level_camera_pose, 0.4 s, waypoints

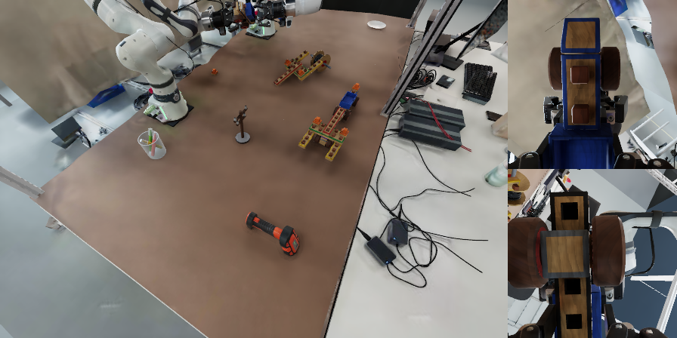R -61 457 1306, 98 -18 -11, -9 -81 57, 48. L -17 452 1294, -98 18 12, 8 81 -58, 53. Camera 765, -1 83 56, 100 2 0
R485614577598482489491419557048 L496613574402518512508581442053

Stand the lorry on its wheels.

R478615577598481488491419557048 L499612574402518512508582443012
